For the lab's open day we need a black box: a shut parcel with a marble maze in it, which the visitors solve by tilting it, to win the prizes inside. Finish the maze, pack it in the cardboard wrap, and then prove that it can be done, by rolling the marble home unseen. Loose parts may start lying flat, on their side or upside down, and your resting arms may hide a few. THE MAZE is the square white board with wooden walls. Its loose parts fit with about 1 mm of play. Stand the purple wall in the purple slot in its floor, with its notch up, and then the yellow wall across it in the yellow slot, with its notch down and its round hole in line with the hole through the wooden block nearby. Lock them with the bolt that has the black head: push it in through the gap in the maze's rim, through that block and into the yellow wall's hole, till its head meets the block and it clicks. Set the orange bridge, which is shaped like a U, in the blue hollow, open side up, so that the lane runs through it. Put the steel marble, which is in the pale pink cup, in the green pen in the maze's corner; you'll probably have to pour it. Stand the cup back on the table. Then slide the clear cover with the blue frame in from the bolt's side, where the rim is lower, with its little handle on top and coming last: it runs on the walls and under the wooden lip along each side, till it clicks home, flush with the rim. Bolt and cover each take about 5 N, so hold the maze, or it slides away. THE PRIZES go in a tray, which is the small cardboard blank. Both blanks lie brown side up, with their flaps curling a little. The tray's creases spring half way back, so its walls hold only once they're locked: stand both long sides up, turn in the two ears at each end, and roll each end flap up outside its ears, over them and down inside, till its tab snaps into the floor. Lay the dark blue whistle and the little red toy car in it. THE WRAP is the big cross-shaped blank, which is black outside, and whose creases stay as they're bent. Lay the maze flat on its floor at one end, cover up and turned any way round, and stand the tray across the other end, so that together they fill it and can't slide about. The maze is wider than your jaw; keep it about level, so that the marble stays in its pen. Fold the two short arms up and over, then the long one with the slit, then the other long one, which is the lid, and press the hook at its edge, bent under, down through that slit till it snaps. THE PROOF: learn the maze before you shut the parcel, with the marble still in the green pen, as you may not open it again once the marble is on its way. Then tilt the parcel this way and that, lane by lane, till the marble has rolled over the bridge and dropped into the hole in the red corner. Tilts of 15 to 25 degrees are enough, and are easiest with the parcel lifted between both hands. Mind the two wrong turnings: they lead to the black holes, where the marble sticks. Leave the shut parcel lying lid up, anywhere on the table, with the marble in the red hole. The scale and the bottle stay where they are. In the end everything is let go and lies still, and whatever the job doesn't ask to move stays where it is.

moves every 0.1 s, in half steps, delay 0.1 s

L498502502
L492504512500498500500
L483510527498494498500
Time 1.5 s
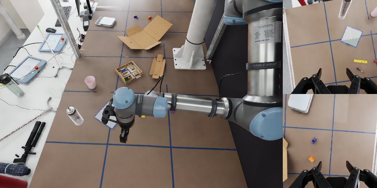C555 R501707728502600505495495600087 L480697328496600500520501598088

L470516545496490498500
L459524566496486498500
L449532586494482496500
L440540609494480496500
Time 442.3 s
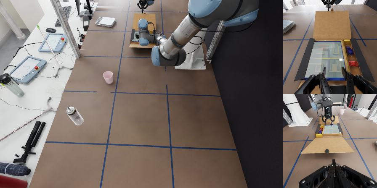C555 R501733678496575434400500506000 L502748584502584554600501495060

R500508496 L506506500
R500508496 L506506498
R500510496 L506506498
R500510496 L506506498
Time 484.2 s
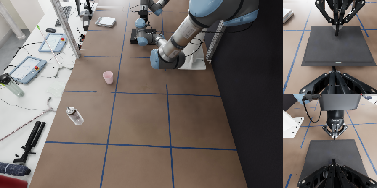C555 R503739603497586449400500505000 L498750573503591542600500494000

R496502552506502500500
R496502554506500500500
R496502552506500500500
R496502544
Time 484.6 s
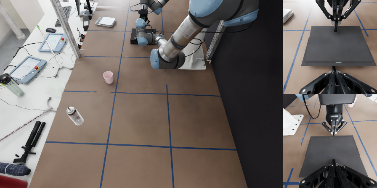C555 R502739609497587451400500506000 L498750573503591542600500494000

R496502540506500500500
R498502540
R498504540
R498502538504500500500
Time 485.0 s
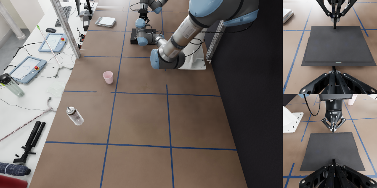C555 R502740614497588453400500505000 L498750573503591542600500494000

R497502536
R497502534504502500500
R497502532
R497502530504502500500
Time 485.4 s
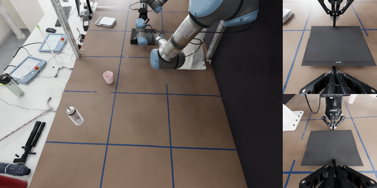C555 R502740617497589454400500505000 L498750573503591542600500494000

R497502526
R497502524504500500500
R499502522
R499502522
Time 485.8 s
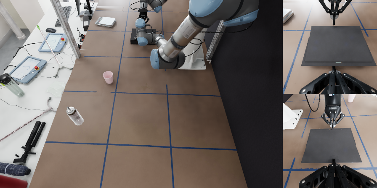C555 R502740620497589455400500506000 L498750573503591542600500494000

R499502520
R499500518
R499500516502500500500
R499500516
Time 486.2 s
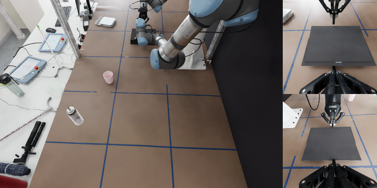C555 R502740622497590456400500505000 L498750573503591542600500494000

R499500514
R499500514
R499500514502502500500
R499500514
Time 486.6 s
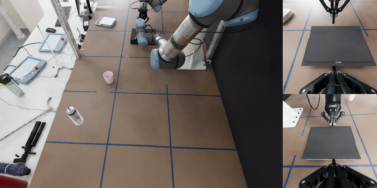C555 R502740623497590456400500505000 L498750573503591542600500494000

R499502514
R499500514
R497500514
R497500514502500500500
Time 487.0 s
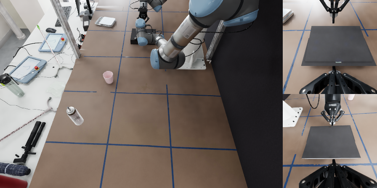C555 R502741624497590457400500506000 L498750573503591542600500494000

R499500514
R498500512
R498500510
R498500508
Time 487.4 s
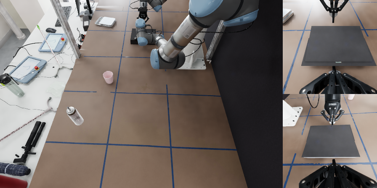C555 R501741625497590457400500505000 L498750573503591542600500494000

R498500506
R500500506
R500500504
hold
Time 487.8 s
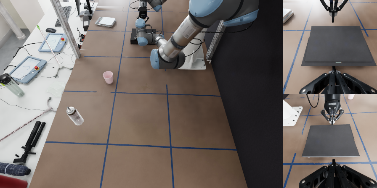C555 R501741626497590457400500505000 L498750573503591542600500494000

hold
hold
hold
hold
R500512496500500500540
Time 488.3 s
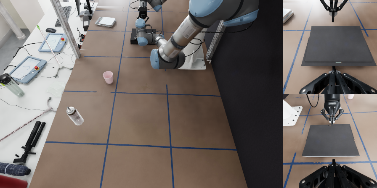C555 R501741626497591458400500506000 L498750573503591542600500494000

R500522494500500500540
R500532492500500500540
R500536490500500500540
R500538490500500500540
